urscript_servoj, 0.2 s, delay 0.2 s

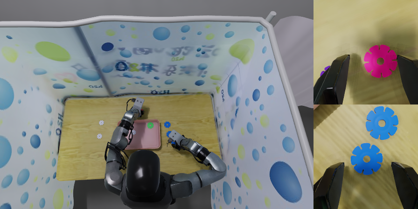R joints -45 -71 50 -23 59 50 10, 232 -148 34, 25 33 -91, 79 -61 0, 50. L joints -82 19 -49 63 -60 50 4, 421 85 29, 48 -12 -87, -30 -95 -3, 50. Camera 44 -23 1134, 36 0 -93, 4 -100 2
servoj([-0.7778, -1.2349, 0.8647, -0.4004, 1.0335, 0.8693, 0.1758]) # right
rq_move(100) # right
servoj([-1.4231, 0.3320, -0.8508, 1.1032, -1.0401, 0.8736, 0.0735]) # left
rq_move(100) # left

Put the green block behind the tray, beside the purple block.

servoj([-1.4212, 0.3593, -0.8200, 1.0352, -1.0794, 0.9295, 0.1191]) # left
